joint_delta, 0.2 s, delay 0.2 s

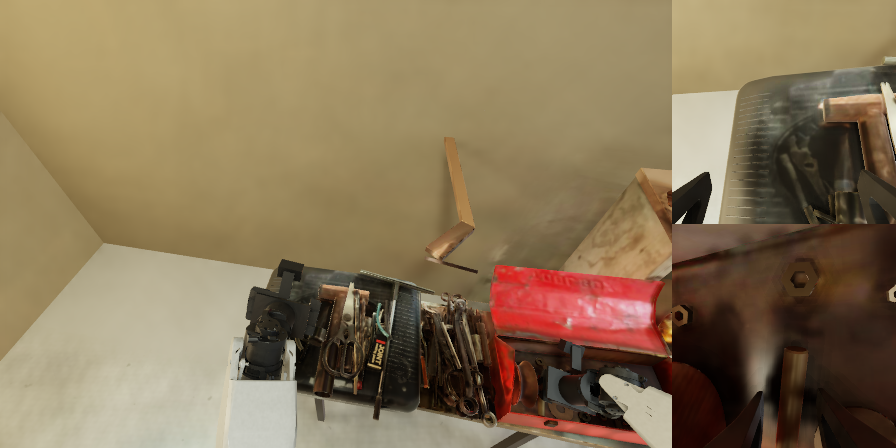R joints 11 -58 23 95 -96 -34 -29, 418 -426 19, 31 10 -95, -28 -94 -19, 33. L joints -13 -6 -4 -121 -30 54 21, 523 163 241, 78 -4 -63, -17 -97 -15, 89. Torso joints -100. Base. Camera 157 61 854, 69 0 -72, 1 -100 0

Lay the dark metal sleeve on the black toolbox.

R497498505500496502502498 L500500500500500500500499 B500500500
